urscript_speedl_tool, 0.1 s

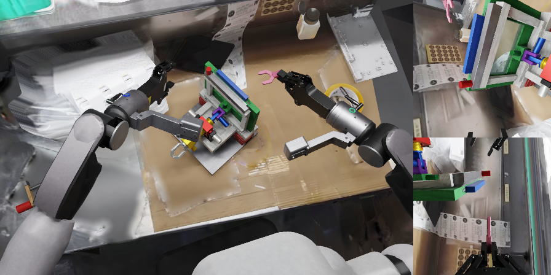R 170 849 416, -69 17 70, -6 -98 18, 6. L -86 880 432, 40 58 71, -19 81 -56, 44. Camera 1099, 0 95 30, 100 0 0

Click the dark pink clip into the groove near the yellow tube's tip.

speedl(in_tool([0.166, 0.125, 0.082, -0.17, 0.09, -1.35]), a=5) # right
rq_move(255) # right
speedl(in_tool([-0.012, -0.004, 0.000, 0.02, -0.03, 0.00]), a=5) # left
rq_move(97) # left
